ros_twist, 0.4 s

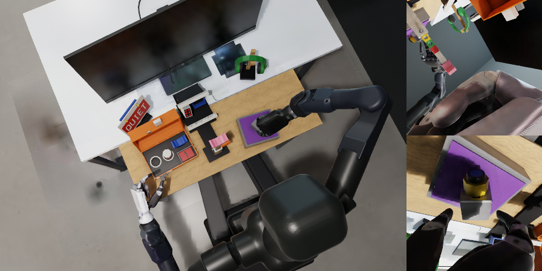R 349 -187 115, 38 15 -91, -36 93 0, 60, tips 17 81 174, 18 154 187, 0 92 117, -19 97 120, -36 104 117. L 330 287 219, 47 -88 9, 74 44 51, 42, tips -4 88 165, -3 148 176, 10 97 113, 24 100 112, 41 104 109. Camera 177 167 1456, 18 -8 -98, -44 -90 0

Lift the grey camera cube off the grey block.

right_twist: {linear: {x: 0.007, y: 0.006, z: -0.016}, angular: {x: -0.02, y: 0.04, z: 0.00}}
right_gripper: {position: 0.067}
right_thumb: {thumb_x: 0.000, thumb_y: 0.000, thumb_z: 0.000}
right_index: {index_x: 0.000, index_y: 0.000, index_z: 0.000}
right_middle: {middle_x: 0.000, middle_y: 0.000, middle_z: 0.000}
right_ring: {ring_x: 0.000, ring_y: 0.000, ring_z: 0.000}
right_little: {little_x: 0.000, little_y: 0.000, little_z: 0.000}
left_twist: {linear: {x: 0.000, y: 0.000, z: 0.000}, angular: {x: 0.00, y: 0.00, z: 0.00}}
left_gripper: {position: 0.040}
left_thumb: {thumb_x: 0.000, thumb_y: 0.000, thumb_z: 0.000}
left_index: {index_x: 0.000, index_y: 0.000, index_z: 0.000}
left_middle: {middle_x: 0.000, middle_y: 0.000, middle_z: 0.000}
left_ring: {ring_x: 0.000, ring_y: 0.000, ring_z: 0.000}
left_little: {little_x: 0.000, little_y: 0.000, little_z: 0.000}
